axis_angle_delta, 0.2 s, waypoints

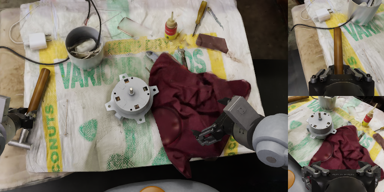R 377 -159 127, 43 31 -85, 65 -75 6, 102. L 475 309 32, 47 -18 -86, -36 -93 0, 25. Camera 102 32 1175, 32 -4 -95, -12 -99 0

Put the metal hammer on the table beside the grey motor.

right position: 1.2 1.9 -0.1; rotation: -0.57 0.51 0.64 4.6
left position: -0.1 0.0 -0.4; rotation: -0.05 1.00 -0.07 0.4; gripper: 4.4
